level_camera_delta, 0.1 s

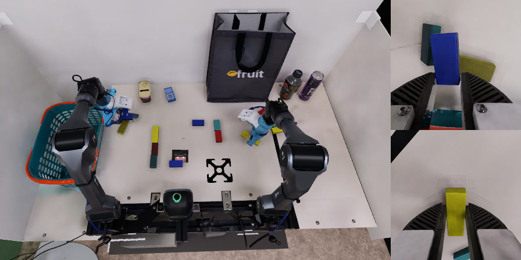R 263 895 466, -9 99 6, -59 -1 -80, 26. L -319 870 557, 13 98 13, -2 13 -99, 28. Camera 931, 1 87 49, 100 -2 0

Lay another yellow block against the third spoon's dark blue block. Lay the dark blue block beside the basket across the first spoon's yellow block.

R428483503499539500474 L576491511502495499472
